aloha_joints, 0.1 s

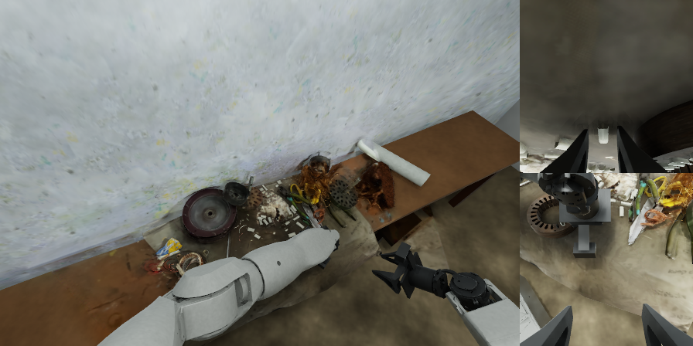R joints 28 -37 0 104 -8 -14 41, 392 -289 195, 49 59 -65, 77 -64 0, 55. L joints 36 -1 -83 -44 -62 25 65, 520 -68 15, 27 32 -91, -77 64 0, 23. Torso joints -275. Base. Camera 160 59 958, 60 1 -80, 0 -100 -1
[0.631, -0.013, -1.440, -0.763, -1.084, 0.439, 1.134, 0.25, 0.486, -0.654, -0.001, 1.812, -0.136, -0.248, 0.713, 0.62, -0.275, 0.000, 0.000, 0.000]

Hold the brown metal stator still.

[0.631, -0.013, -1.440, -0.763, -1.084, 0.439, 1.134, 0.19, 0.486, -0.654, -0.001, 1.812, -0.136, -0.248, 0.713, 0.61, -0.275, 0.000, 0.000, 0.001]
